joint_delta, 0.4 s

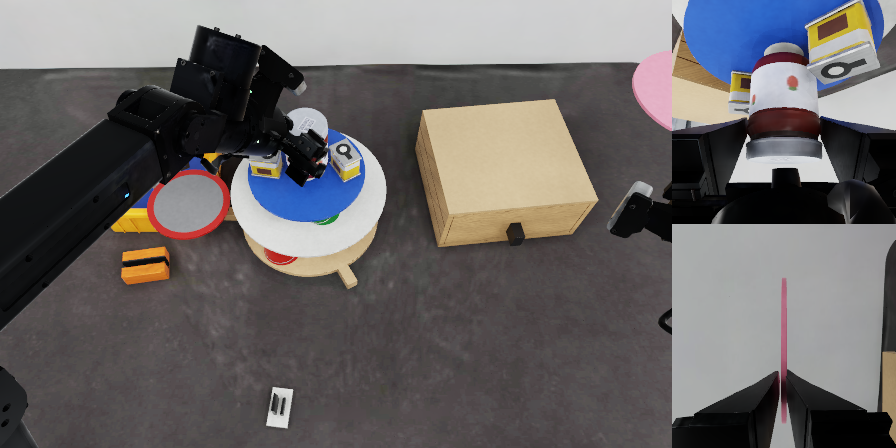R joints -12 56 35 23 4 -89, 364 -393 309, 97 -26 -1, -1 0 -100, 4. L joints -26 107 97 -36 13 13, 445 37 214, 50 -50 -71, 71 70 0, 58. Camera 6 -3 734, 51 0 -86, -1 -100 -1

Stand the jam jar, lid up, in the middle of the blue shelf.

R500500500500500500496 L501499479517500504459
